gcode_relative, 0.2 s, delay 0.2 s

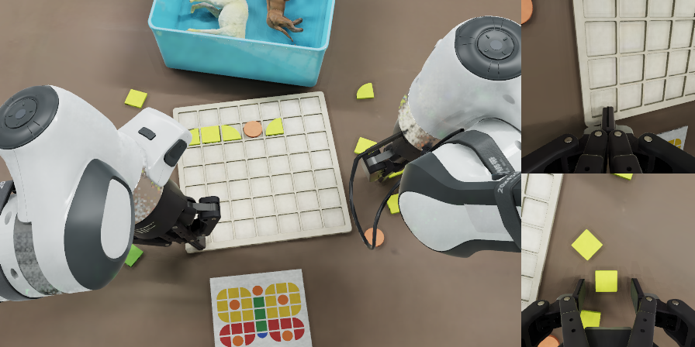R 455 -151 16, 18 8 -98, 45 -89 1, 54. L 329 104 19, 7 -36 -93, 16 -92 36, 0. Camera -2 1 860, 46 3 -89, 7 -100 0

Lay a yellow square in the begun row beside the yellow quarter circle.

T1 G91 G1 X0.5 Y0.7 Z-1.6
T2 G91 G1 X0.0 Y0.0 Z0.0 A0.0 B0.0 C0.0 S0.5
